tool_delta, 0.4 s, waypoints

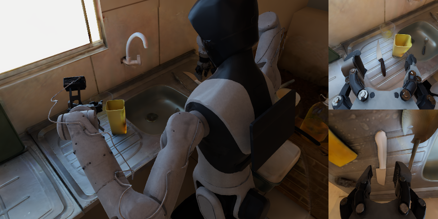R 228 816 1246, -1 100 0, -83 -1 -55, 50. L -291 586 703, -20 42 88, 97 0 22, 93. Camera 1000, 0 65 76, 100 0 0

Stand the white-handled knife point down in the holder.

R502498518500500500499 L500500500500500500501
